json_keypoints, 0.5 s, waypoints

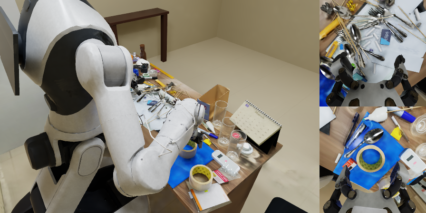R 310 -284 74, 28 21 -94, 61 -79 0, 120. L 381 198 78, 48 -39 -79, -64 -77 0, 120. Camera -190 -734 784, 48 63 -61, 80 -60 0
{"right": {"points": [276.2, -309.0, 186.6, 266.6, -228.6, 73.7, 352.4, -338.9, 74.4]}, "left": {"points": [323.9, 244.6, 173.0, 336.0, 143.8, 78.1, 425.8, 251.5, 78.8]}}

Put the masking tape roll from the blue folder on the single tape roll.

{"right": {"points": [277.9, -305.4, 142.2, 269.3, -225.9, 29.7, 352.8, -333.5, 29.8]}, "left": {"points": [323.8, 244.7, 172.9, 336.1, 143.9, 78.1, 425.7, 251.6, 78.8]}}
